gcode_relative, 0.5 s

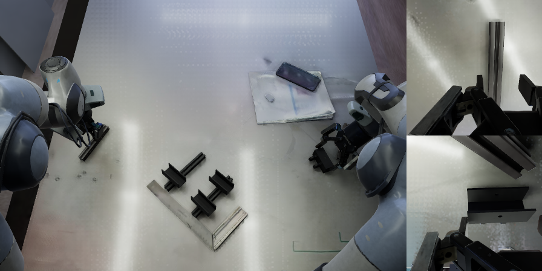R 527 -440 39, -27 58 -77, -91 -40 2, 87. L 558 335 64, 0 0 -100, 41 91 0, 50. Camera -59 -81 1105, 52 3 -85, 6 -100 0

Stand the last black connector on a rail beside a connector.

T1 G91 G1 X-2.8 Y3.4 Z-7.0 A0.0 B0.0 C0.0 S88.0
T2 G91 G1 X0.0 Y0.0 Z0.0 A0.0 B0.0 C0.0 S49.7
